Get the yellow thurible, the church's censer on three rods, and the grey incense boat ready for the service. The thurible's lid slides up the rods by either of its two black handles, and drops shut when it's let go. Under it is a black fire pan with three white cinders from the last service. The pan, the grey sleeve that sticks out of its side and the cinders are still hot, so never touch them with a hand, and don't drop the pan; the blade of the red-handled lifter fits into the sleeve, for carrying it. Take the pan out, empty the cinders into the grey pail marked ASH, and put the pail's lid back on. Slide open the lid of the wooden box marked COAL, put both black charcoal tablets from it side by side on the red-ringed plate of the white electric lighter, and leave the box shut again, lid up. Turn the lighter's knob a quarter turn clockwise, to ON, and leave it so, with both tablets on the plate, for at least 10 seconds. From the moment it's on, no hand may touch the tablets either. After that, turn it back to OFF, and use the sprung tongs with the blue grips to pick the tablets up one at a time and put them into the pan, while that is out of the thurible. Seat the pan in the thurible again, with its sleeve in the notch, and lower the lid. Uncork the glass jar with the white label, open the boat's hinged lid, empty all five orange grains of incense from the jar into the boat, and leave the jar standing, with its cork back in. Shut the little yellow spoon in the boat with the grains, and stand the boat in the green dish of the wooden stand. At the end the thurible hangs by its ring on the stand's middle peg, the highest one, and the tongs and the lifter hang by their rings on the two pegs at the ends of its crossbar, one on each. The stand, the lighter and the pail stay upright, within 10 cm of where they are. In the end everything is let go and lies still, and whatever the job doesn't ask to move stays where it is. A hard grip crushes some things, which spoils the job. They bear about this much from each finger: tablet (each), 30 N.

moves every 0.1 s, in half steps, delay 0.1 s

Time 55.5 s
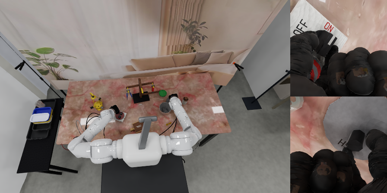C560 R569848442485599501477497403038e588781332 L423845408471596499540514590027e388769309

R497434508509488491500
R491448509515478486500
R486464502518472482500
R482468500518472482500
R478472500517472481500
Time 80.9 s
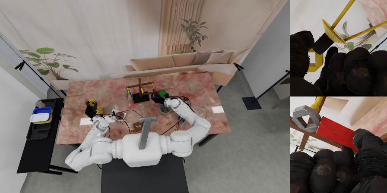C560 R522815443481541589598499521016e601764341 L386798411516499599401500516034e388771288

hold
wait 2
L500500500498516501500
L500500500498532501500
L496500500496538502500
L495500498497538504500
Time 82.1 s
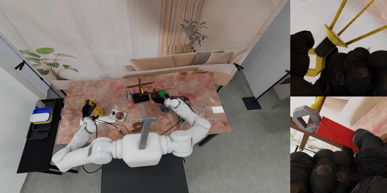C560 R522815443481541589598499521016e601764341 L387798411562502579421501562035e377753287

L490500503499538503500
L490498503499536503500
L490496503500536504500
L491498504500536504500
L489498505499536503500
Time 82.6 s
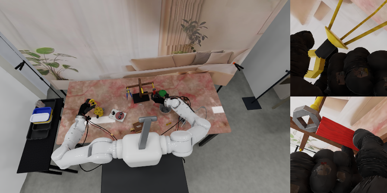C560 R522815443481541589598499521016e601764341 L388799410586504552448501586035e376752291

L490496507501520502464
L488492508503502501464
L499498503500500500490
L500498500500500500490
L500498500500500500489
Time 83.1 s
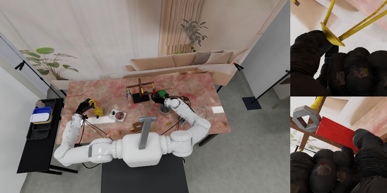C560 R522815443481541589598499521016e601764341 L386798411591505541459501591014e377754294

L500478500
L500458500
L499464503
L499482503
L499496503
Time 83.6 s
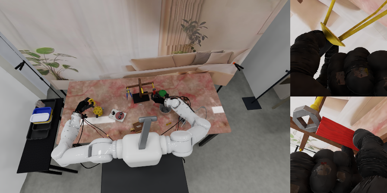C560 R522815443481541589598499521016e601764341 L386794411591505541459501591014e375751293

L499494503
L499494503
L498494501
L498494501
L498494501
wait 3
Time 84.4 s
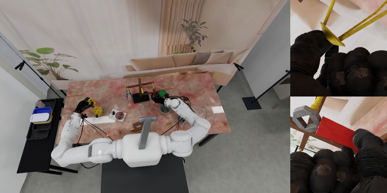C560 R522815443481541589598499521016e601764341 L386793411591505541459501591014e375750293

hold
L528478507
L555456514
L572452512
L570462507
L553476504
L552478502
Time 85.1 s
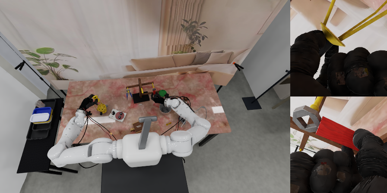C560 R522815443481541589598499521016e601764341 L399784413591505542458501591014e373744292

L561478502
L555480500
L557484499500500500490
L564486498
L558486497
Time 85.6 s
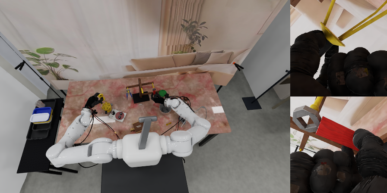C560 R522815443481541589598499521016e601764341 L412780414590505543457501590014e372742292

L558490497
L567494497
L562492495
L559496494499500498490
L566500495
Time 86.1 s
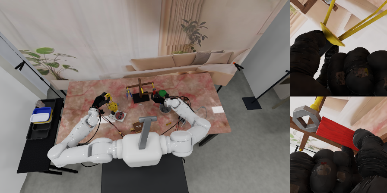C560 R522815443481541589598499521016e601764341 L427778413590505543457501590014e373745292

L561498493
L561500493
L565504493
L562504490
L561504493499500498490
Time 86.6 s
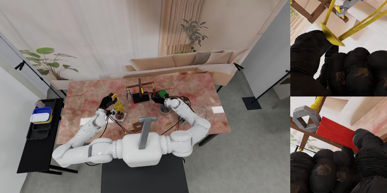C560 R522815443481541589598499521016e601764341 L442778412590505543457502590014e376753293

L567510492
L562506490
L560508491
L565512493500498500490
L560512491
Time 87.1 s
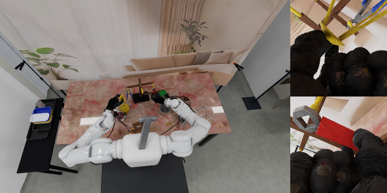C560 R522815443481541589598499521016e601764341 L456781410590506544456502590014e381763295

L559512489
L566518490
L560516491
L558518492
L561524493
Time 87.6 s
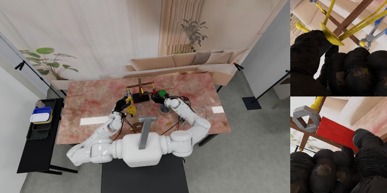C560 R522815443481541589598499521016e601764341 L470784408590505544456502590014e389773297

L556522491
L552522493499498498490
L549522496
L552522493
L533516495
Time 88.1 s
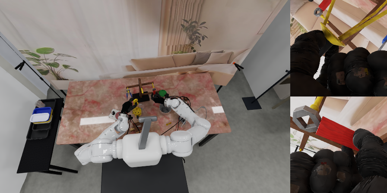C560 R522815443481541589598499521016e601764341 L483790406589505545454503589014e397780300

L521518497
L515522499
L515522499
L513514498
L508510498
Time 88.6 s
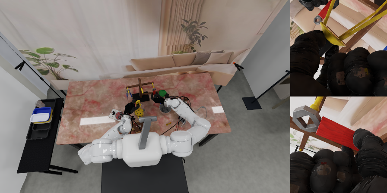C560 R522815443481541589598499521016e601764341 L487794406589505545454503589014e401783300

L505512497
L505516497
L505518497
L505514497
L505508497499500503531
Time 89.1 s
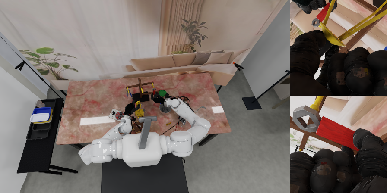C560 R522815443481541589598499521016e601764341 L487797406589505545454503589014e402784300

L505504497501500502531
L505502497500502500521
L505506497
L504508498
L504506498
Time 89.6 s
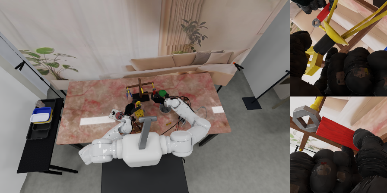C560 R522815443481541589598499521016e601764341 L487797406589505545454502589039e402784300

L504506498
hold
hold
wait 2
R497512488487508506490 L473498486
R493522477475516512490 L447496472501502502500
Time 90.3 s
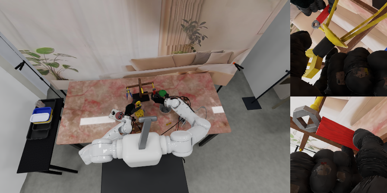C560 R522815443482542589598500520016e601764341 L487798405589505545455502589039e401783300

R491528467470518512490 L448498474506508513500
R494528469470520512490 L465500483511516519500
R496526473471520514490 L475506494513522523494
R494528474471520514490 L477516502515524526494
R495528476472520511490 L474528510516522528500
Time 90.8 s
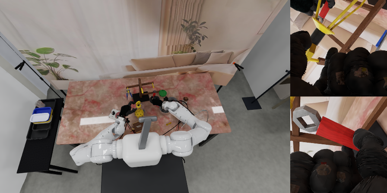C560 R521822437491562578599515500016e602766337 L478799401593515534468490594038e391775299

R494526478470518512490 L474534515516522528500
R492524479471518514490 L472540520513522527500
R492524484471520514490 L471544523513522527500
R492524484471520514490 L472550525516524528500
R492522484471520514490 L473552526516524528500
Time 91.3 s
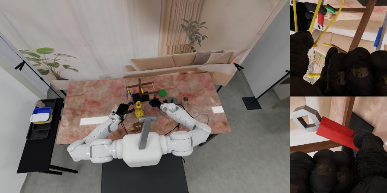C560 R521829432495580559595523477016e601769334 L473808404593534516494471596036e388770305

R493522486471520514490 L474554530515522526500
R492522488471518514490 L477552531515522526500
R493520490471520514490 L483554530515522526500
R494520492471520514490 L487552528515522526500
R491520491471520514490 L492550526515522526500
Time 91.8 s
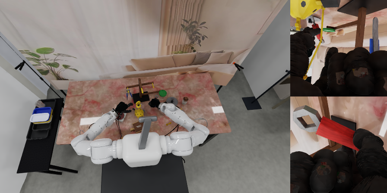C560 R520834429494593537585524454016e598772333 L468823410583555503523461589036e391771315

R492520493470520512490 L495546522517522525500
R492516493472518511490 L504540518516522524500
R493512495475518512490 L509536514513520523500
R494508496484512508490 L508520507507512514500
R493510495482512509490 L502506504503504505500
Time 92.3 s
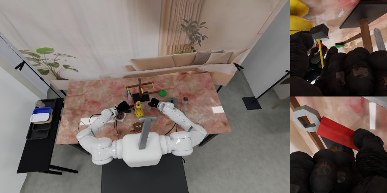C560 R519838427488598515574519435016e594776332 L468834414569572497548458577036e397772325

R492514493473518513490
R490512494470520512490
R488510494470520512490
R485506496471520514490
R485504496471520514490
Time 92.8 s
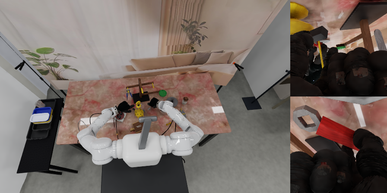C560 R517842425479597493560507421016e590779333 L468834414568573497549458576036e398772326

R490500498484512508490
R489498501486510507490
R488500497478516510490
R488498499484512508490
R494498501495504503490
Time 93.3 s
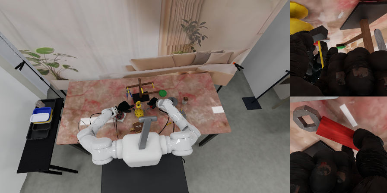C560 R515843423469593478549496413016e585781334 L468834414568573497549458576036e398772326

R496498502
R497498504
R497498504
hold
hold
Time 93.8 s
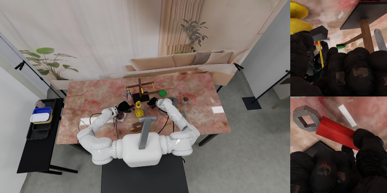C560 R514842424468592477548495413016e584781335 L468834414568573497549458576036e398772326

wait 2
L511510499
L523520498
L528526498
L526530494
L513520496497498499466
L505508497497498499466
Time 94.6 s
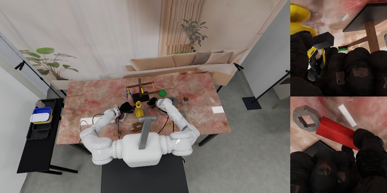C560 R514842424468592477548495413016e584781335 L474838414568573497549457576024e402774328

L498504501500500500492
L497504499501500502492
L497504499501500502492
L497484499
L497466499
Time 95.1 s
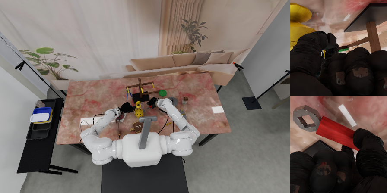C560 R514842424468592477548495413016e584781335 L474839414568573496549458576012e402774328

L498450501
L501446502
L501446502
L501446502
L501464502
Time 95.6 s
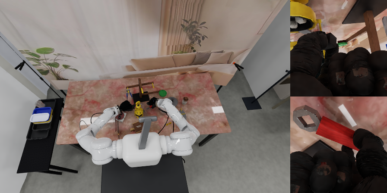C560 R514842424468592477548495413016e584781335 L474828413568573496549458576012e396771325

L501482502
L502492504
L502494504
L502494504
L501494502
L501496502
hold
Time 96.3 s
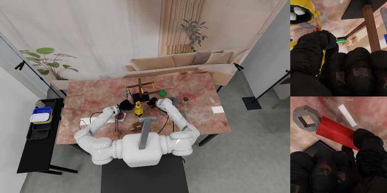C560 R514842424468592477548495413016e584781335 L474825414568573496550458576012e394770324

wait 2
R496498495501500502490
R491498491
R488498488502502504490
R489500487
R487502486
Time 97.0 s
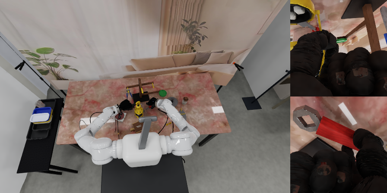C560 R512841423467592478548497412016e584782334 L474825414568573497549458576012e394770324

R482502486
R486502489
R486502489
R489502490
R485502487
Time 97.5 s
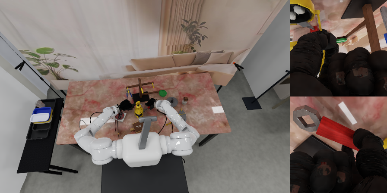C560 R509841421466592479548497412016e584783333 L474825414568573497549458576012e395770324

R486504489
R486504489
R485502487
R489502490
R495502494
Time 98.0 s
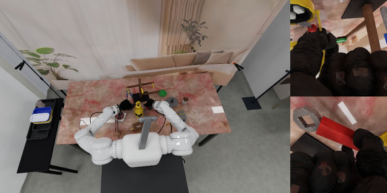C560 R506841419466592479548497412016e583784332 L474825414568573497549458576012e395770324

R498502496
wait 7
R502488499499500503490
R503476501498500505490
R511472508496500511490
R517474512495500513490
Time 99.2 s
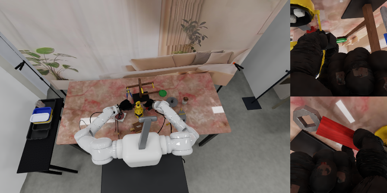C560 R505839418464590477548497412016e583783332 L474825414568573497549458576012e395770324

R532484520496502506490
R540490528
R545494529
R545494529
R545494529
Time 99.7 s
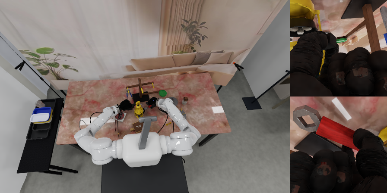C560 R512836421460588474548496413016e586781333 L474825414568573497549458576012e395770324

R542494528
R536494525
R523494516
R518494514
R518494514
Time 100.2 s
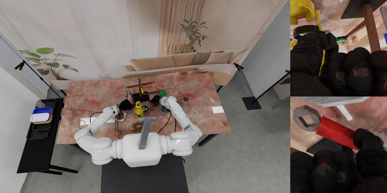C560 R519836426460588474548496412016e588779335 L474825414568573497549457576012e395770324

R520494515503502501490
R519494513
R519496511
R519498511
R518494514
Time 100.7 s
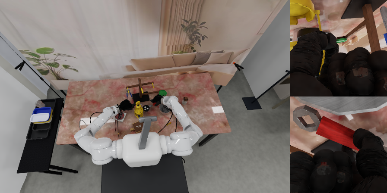C560 R523836428460588475548497412016e589779335 L474825414568573497549457576012e395770324

R513494509
R508494507
R503496505
R503496505
R502496504
R502496504
R502496504
R502496504
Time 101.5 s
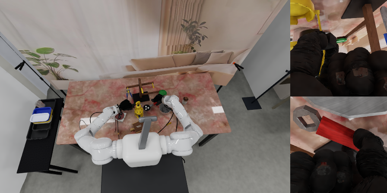C560 R524836429459588475548497412016e589778336 L474825414568573497549457576012e395770324

hold
hold
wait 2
R522480505492494497490 L500516500
R542458509487486495490 L500534500
R538460519494492496490 L501530497
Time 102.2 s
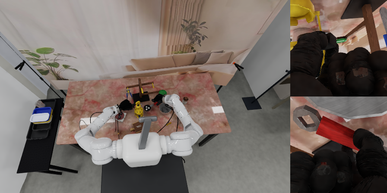C560 R527833428461587470551493414016e590777337 L474826414568573497549457576012e395770325

R543466515493494495490 L501532497
R553468499486492493490 L501540497
R545472507493496495490 L500534496
R547478502493502495490 L500534496
R557482488486502493490e532466507 L502540495
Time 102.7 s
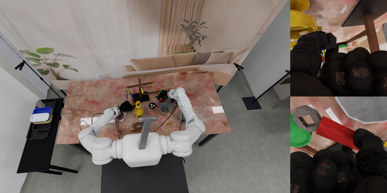C560 R538825430466585460555484418016e593770343 L473834414568573497549457576012e399773327

R548486495490502494490e528466507 L502532495
R553490490491506491490 L502516495497500499527
R560494478487512491490 L503506496497500499527
R548496484490510494490 L503504496498500501518
R547502478491512495490 L483486497
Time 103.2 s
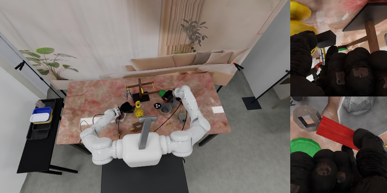C560 R551822427468583453549473417016e600764342 L474838414568573497549457576030e401774327

R553502468487518495490 L465464497502502504500
R548506475490516494490 L468470502
R546506471490518494490 L481476507511500510507
R551508462486526493490 L487482504518502518507
R545510469490520494490 L490486503513502514500
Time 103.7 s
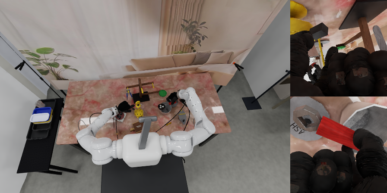C560 R562821421463579452535463414016e606761336 L468833415564577500552457574036e396771325

R541512465489522496490 L493486503516504515506
R545512459488530497490 L491486504522504523506
R538510468491520495490 L489482510525504526509
R515508484496504497490 L494480510525504526507
R499504494 L494482512526504527508
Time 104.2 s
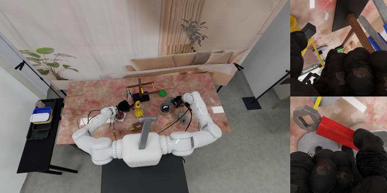C560 R571823414457577453517456412016e612758329 L465829417549586514562454563047e392767324

R498502496 L496482511526504527506
R499502498 L497482512525504526510
L499482512525504526508
L498482514524504526500
L500482513524504526500
